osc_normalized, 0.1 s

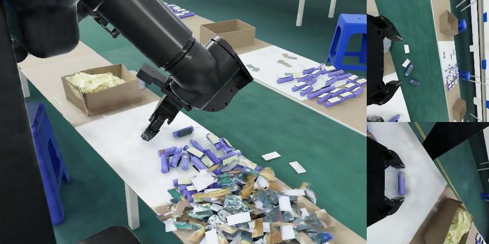R 256 32 17, -42 43 -80, 71 70 1, 83. L 425 262 151, 66 -17 -73, -24 -97 0, 105. Camera -246 -875 655, 49 71 -51, 82 -57 0

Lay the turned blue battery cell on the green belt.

[0.003, -0.001, 0.001, 0.081, 0.077, 0.003, -0.55, 0.000, 0.000, 0.000, 0.000, 0.000, 0.000, -0.96]
